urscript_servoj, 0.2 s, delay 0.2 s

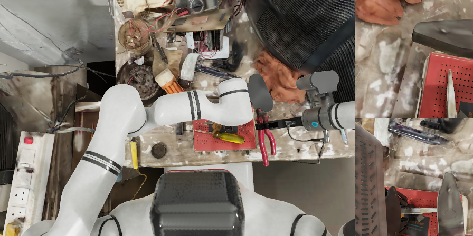R joints 19 47 -134 -110 115 45 4, 212 -189 124, 1 54 -84, 15 -83 -53, 40. L joints -91 -120 135 59 109 82 -189, 243 -75 57, -1 0 -100, -98 -20 1, 16. Camera 154 -16 855, 13 12 -98, -4 -99 -13
servoj([0.3290, 0.8211, -2.3352, -1.9169, 2.0109, 0.7910, 0.0654]) # right
rq_move(101) # right
servoj([-1.5853, -2.0961, 2.3580, 1.0344, 1.9023, 1.4345, -3.2945]) # left
rq_move(193) # left

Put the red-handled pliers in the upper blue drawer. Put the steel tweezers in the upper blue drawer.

rq_move(254) # right
servoj([-1.5831, -2.0941, 2.3603, 1.0281, 1.9033, 1.4289, -3.2928]) # left
rq_move(255) # left
